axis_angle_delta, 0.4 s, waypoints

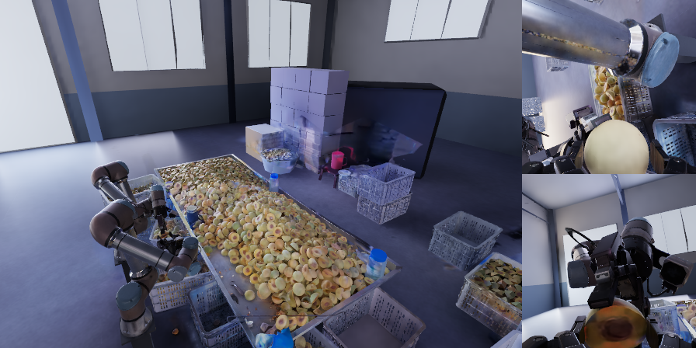R 229 -107 749, -26 96 12, 95 28 -15, 64. L 229 -102 749, -9 -81 -57, 17 56 -81, 72. Camera 106 -1429 1685, 45 79 -41, 87 -50 0

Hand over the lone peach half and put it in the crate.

right position: 0.0 0.0 0.0; gripper: 6.4
left position: 0.0 -0.7 -0.5; rotation: 0.26 0.21 0.94 0.1
